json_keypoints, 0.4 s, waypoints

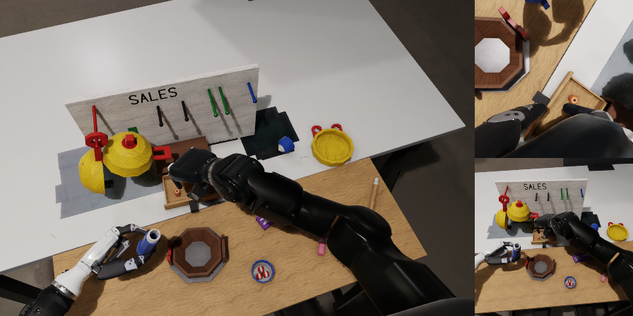R 519 93 94, -12 36 -93, 81 57 11, 18, tips -31 88 169, -32 131 176, -32 98 117, -52 101 114, -69 103 109. L 411 179 113, -10 -97 -22, 98 -13 14, 26, tips -7 88 173, -7 136 184, 6 98 122, 25 101 123, 44 103 122. Camera 141 72 862, 48 -13 -87, -25 -97 0
{"right": {"points": [533.6, 50.0, 204.8, 503.9, 82.0, 91.4, 534.8, 103.6, 95.7], "thumb": [-30.6, 88.3, 169.2], "index": [-32.1, 131.5, 175.9], "middle": [-32.5, 98.4, 116.9], "ring": [-51.5, 100.9, 113.8], "little": [-69.5, 102.9, 108.6]}, "left": {"points": [423.4, 295.6, 139.5, 434.0, 176.2, 116.2, 388.6, 182.3, 109.9], "thumb": [-7.0, 87.9, 172.8], "index": [-6.6, 135.9, 184.4], "middle": [6.2, 98.1, 122.3], "ring": [25.5, 100.6, 123.3], "little": [43.9, 103.1, 122.4]}}

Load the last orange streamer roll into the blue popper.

{"right": {"points": [541.6, 45.5, 175.6, 501.1, 77.2, 64.9, 539.4, 99.6, 66.2], "thumb": [-30.6, 88.6, 169.1], "index": [-32.1, 131.1, 175.7]}, "left": {"points": [423.6, 296.6, 139.9, 421.4, 178.8, 115.0, 401.8, 181.5, 112.3], "thumb": [-7.0, 87.0, 173.1], "index": [-6.6, 135.3, 184.3]}}
